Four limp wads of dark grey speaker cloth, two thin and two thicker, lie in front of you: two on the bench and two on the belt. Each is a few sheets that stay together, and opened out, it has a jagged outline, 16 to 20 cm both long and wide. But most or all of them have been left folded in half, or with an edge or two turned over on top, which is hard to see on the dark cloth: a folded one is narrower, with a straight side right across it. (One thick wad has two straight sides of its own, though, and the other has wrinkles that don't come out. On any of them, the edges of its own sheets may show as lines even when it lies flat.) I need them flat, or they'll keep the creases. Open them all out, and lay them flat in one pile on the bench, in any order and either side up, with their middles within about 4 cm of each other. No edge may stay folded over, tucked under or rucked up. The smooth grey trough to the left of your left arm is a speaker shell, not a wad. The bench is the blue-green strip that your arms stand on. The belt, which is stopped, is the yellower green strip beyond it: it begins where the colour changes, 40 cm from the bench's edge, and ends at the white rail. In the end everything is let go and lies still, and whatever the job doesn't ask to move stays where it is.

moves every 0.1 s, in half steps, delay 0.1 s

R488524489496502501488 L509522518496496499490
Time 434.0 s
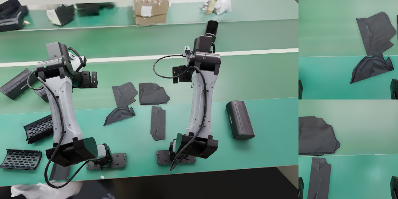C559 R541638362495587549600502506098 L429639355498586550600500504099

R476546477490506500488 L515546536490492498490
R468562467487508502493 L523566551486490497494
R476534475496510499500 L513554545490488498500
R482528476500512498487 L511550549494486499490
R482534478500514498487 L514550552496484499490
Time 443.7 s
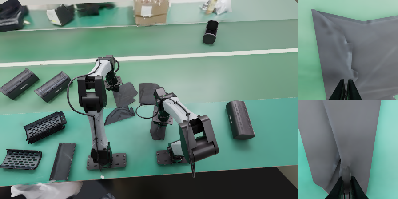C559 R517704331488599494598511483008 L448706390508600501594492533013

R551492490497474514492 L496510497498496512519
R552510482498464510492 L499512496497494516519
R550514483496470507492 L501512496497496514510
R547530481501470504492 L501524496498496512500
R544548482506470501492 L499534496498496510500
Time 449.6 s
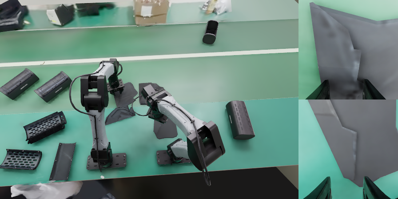C559 R512692336504599514591502459037 L448712388500600500594500535038

L499514506
L499514504
L499514504
L500500500
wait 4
L499498504502500498500
L499498504502500498489
L500498502500500498489
L498498502500500500493
L494498501
L493498503
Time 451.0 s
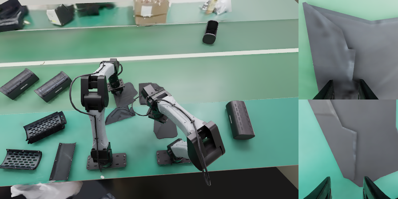C559 R512692336504599514591502459037 L449712389501600501594499535028

L491498502
L493498503502500502489
L496498501502500502489
L494498501500500502492
L490500500
L490500498
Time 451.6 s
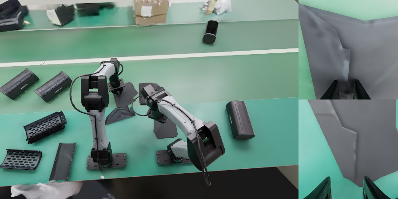C559 R512692336504599514591502459037 L450712389502600501594498534018

L488500498
L488498498
L490498498499500504483
L488500498499500504483
L486500497499500504488
L486500497499500504488
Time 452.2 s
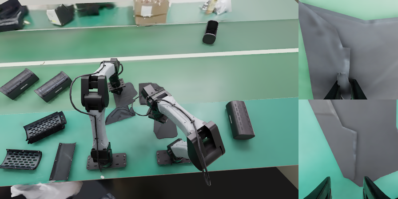C559 R512692336504599513591502459037 L450712389503600501594497534013

L488500498499500504488
L486482499499500496490
L484464499498500487490
L486464499498500487490
L494468497498500487492
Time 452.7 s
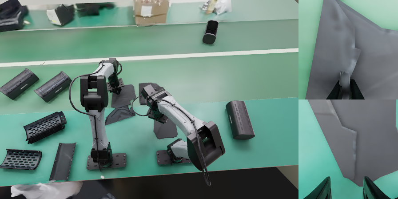C559 R512692336504599513591502459037 L447711390503600501594497535009

L515474497500504490492
L523474498500504490492
L527474499500504490492
L527474499500502490492
L525478499500502490492
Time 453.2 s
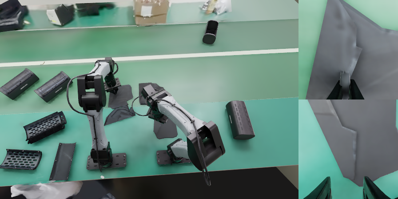C559 R512692336504599513591502459037 L444711389503600501593497536009

L522482500502502492492
L516486499501502494492
L510488502
L503488505
L499490504
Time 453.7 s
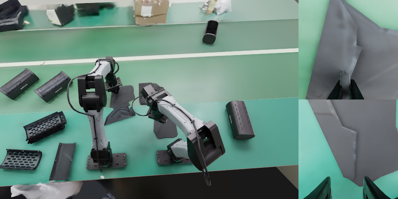C559 R512692336504599513591502459037 L447709389507600499594493535009

L497492504
L497494504
L497494504
L497494504
L497496504
hold
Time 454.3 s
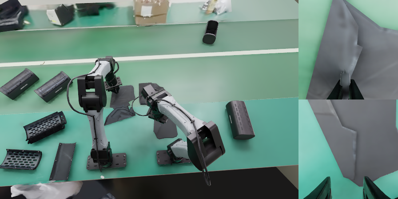C559 R512692336504599513591502459037 L447708389508600500594493535009

hold
hold
L487490504508512500492
L474480507516524501492
L464476509517534497493
L455484510518540493493
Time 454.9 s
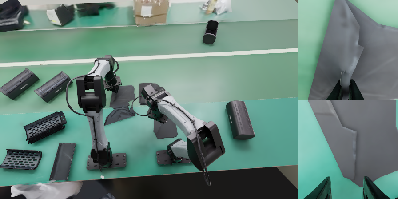C559 R512692336504599513591502459037 L447705389508600503596491527009

L447502512510542490493
L449512512507546487493
L454518515505548487493
L458526514498550487493
L462550505490552488493
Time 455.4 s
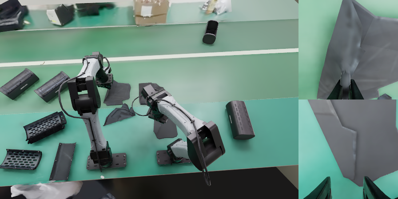C559 R512692336504599513591502459037 L437699393514598511599486502009

L464568497484552489493
L463578493479552492493
L461578492481552494492
L470570486480538496493
L480564478480524496492
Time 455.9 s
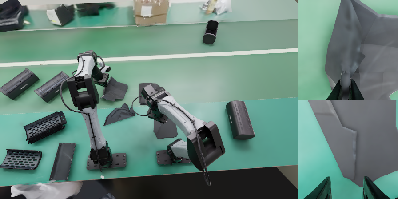C559 R512692336504599513591502459037 L430702398519598506594483472009

L487558475482512497493
L486558477482504497493
L486558479482502497531
L486556479482500497531
L486542479484498499522
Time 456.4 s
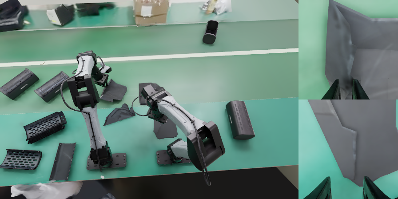C559 R512692336504599513591502459037 L430703398520598504592483464016

L495512485488498500500
L512456480494500501500
L524418472
L527426467500514498500
L527434467511528498500
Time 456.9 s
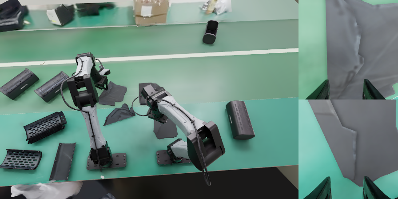C559 R512692336504599513591502459037 L428705394521598496592479466038

L534446464517542495500
L543464457520548494500
L550476465524552492500
L554480472530554492500
L557476479534554492500
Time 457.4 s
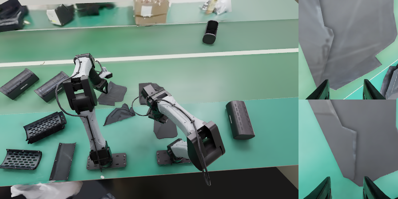C559 R512692336504599513591502459037 L432699383523597493580477445038

L557474481536554491500
L556474483536554491500
L555478480535554489500
L557480479533554488500
L558480477533554488500
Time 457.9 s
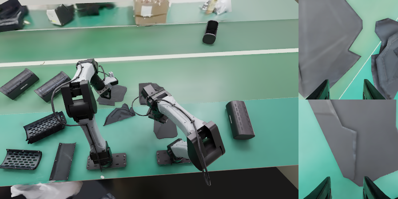C559 R512692336504599513591502459037 L440697374526597497558482420038

L556480476531552488500
L551480481529546489500
L545482487526540491500
L537486497522528492500
L535488497520524492500
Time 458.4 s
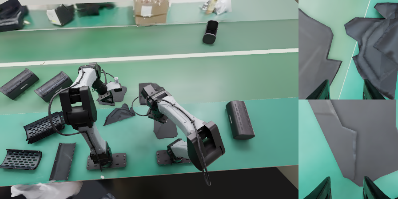C559 R512692336504599513591502459037 L446695367529596499533489406038

L533488498518520491500
L534488494518520491500
L534486494518518491500
L534486494516518491500
L534486494516518491500
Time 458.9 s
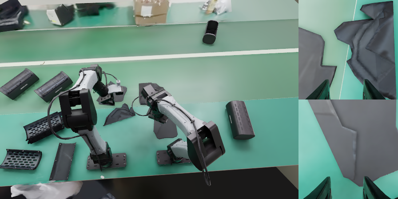C559 R512692336504599513591502459037 L449695365531595500522493403038

L531488498514514493500
L527488499514510493500
L524488505511506494500
L522488504511504494500
L521490506509504494500
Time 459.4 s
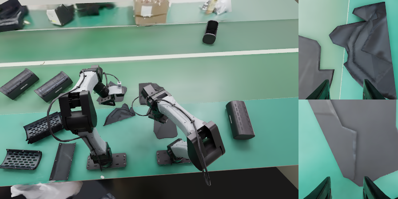C559 R512692336504599513591502459037 L450695363532595501516495401038

L521490506509502494500
L517490505509502494500
L511494504505500495500
L506498503
hold
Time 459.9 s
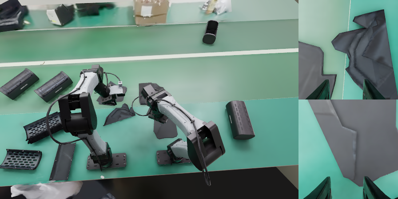C559 R512692336504599513591502459037 L453693364534594504514499401038

hold
hold
hold
L503522494497500514500
L508544489495498527500
L507560485492498539500
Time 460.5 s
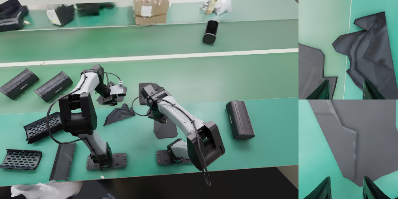C559 R512692336504599513591502459037 L454694364533594504513499401038

L498562489493494547500
L488562498496492552500
L484566499495490554500
L477564502496490542500
L473560503496490530500
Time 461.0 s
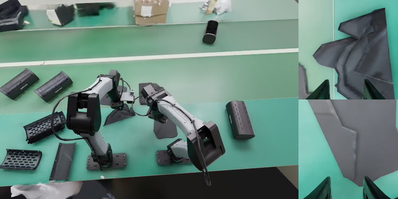C559 R512692336504599513591502459037 L460704360511599499510498401038

L470542506498490520489
L474526507499492516489
L478518506498494512494
L479518502496494511500
L480518500496496511500
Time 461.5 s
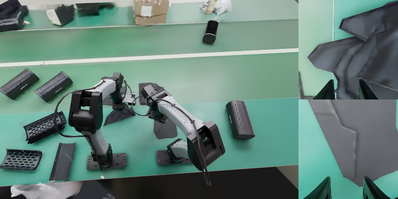C559 R512692336504599513591502459037 L458708361505600500513499401028

L480518500496496511500
L484514501496496507489
L488508500497498506489
L494504501500498502493
L496502501
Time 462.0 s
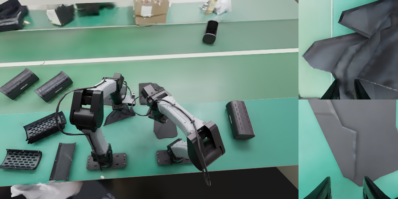C559 R512692336504599513591502459037 L457711360501600498514498401018

hold
hold
L498500502500500500484
L498500502500500500484
L499502496498500502491
L499502496498500500491
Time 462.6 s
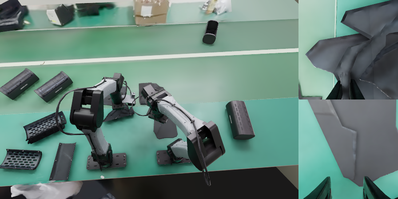C559 R512692336504599513591502459037 L456711361501600499514499401010

L499500496498500500491
L503470482500498508491
L508442469505494517491
L513414456505490525491
L515390446509488528491
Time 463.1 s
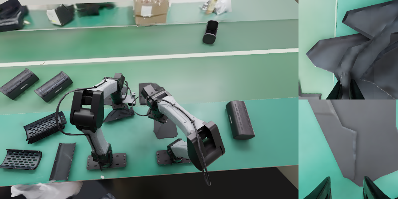C559 R512692336504599513591502459037 L457709360496600500516501401010

L509410455506490520491
L500438469502492513491
L494462480500494508491
L496468487
L500470492
